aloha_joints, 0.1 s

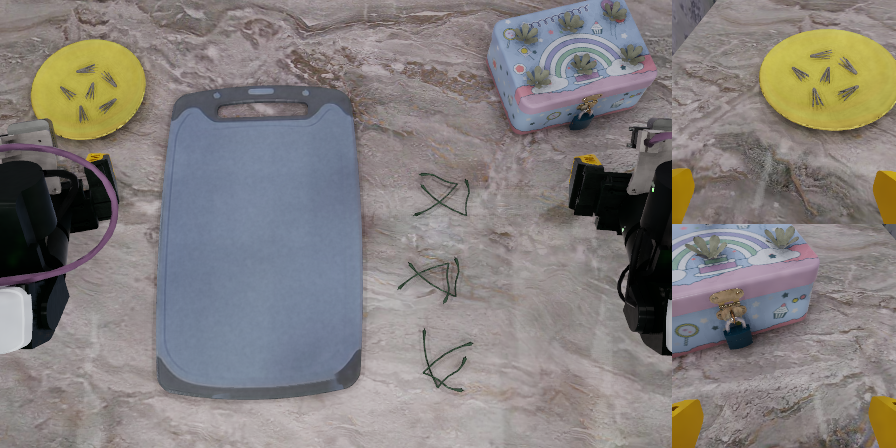R joints -1 88 24 33 6 0, 376 -329 75, 85 -13 -51, -11 -99 6, 86. L joints 0 90 24 35 -13 -3, 377 343 69, 83 23 -51, 22 -97 -8, 91. Camera -1 -10 871, 36 2 -93, 1 -100 -2
[0.008, 1.564, 0.422, 0.609, -0.221, -0.050, 0.98, -0.022, 1.534, 0.420, 0.575, 0.104, -0.001, 0.93]

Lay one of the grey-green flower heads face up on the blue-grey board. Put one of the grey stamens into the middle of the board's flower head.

[-0.013, 1.576, 0.693, 0.206, -0.293, -0.178, 0.90, 0.011, 1.463, 0.713, 0.085, 0.060, -0.002, 0.83]
